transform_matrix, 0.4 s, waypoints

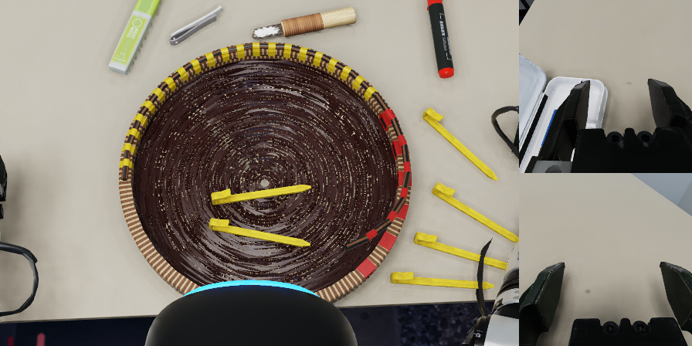R 406 -358 30, 93 -34 -16, -31 -93 18, 83. L 318 318 80, 89 22 -39, 18 -97 -13, 50. Camera -2 0 864, 36 1 -93, 1 -100 -1
right matrix: 0.211 -0.310 0.927 0.406 0.116 -0.934 -0.339 -0.358 0.970 0.179 -0.161 0.030; gripper: 0.083
left matrix: 0.411 0.181 0.893 0.318 -0.048 -0.975 0.219 0.318 0.910 -0.133 -0.392 0.080; gripper: 0.050

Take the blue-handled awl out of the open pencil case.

left matrix: 0.580 0.119 0.806 0.261 -0.095 -0.973 0.213 0.351 0.809 -0.200 -0.553 0.078
